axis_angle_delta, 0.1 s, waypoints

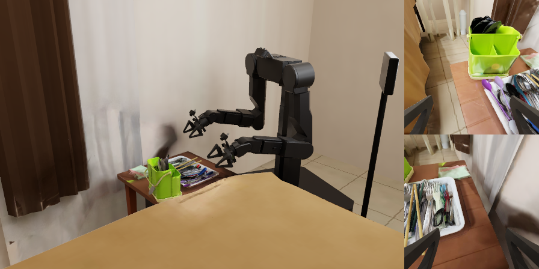R 424 -218 145, 85 6 -52, 8 -100 2, 83. L 445 219 162, 93 -1 -36, 0 -100 4, 99. Camera 1048 1676 868, -33 -88 -34, -94 35 0

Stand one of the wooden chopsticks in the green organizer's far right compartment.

right position: -0.1 2.8 0.4; rotation: -0.23 0.59 0.77 8.4; gripper: 6.6
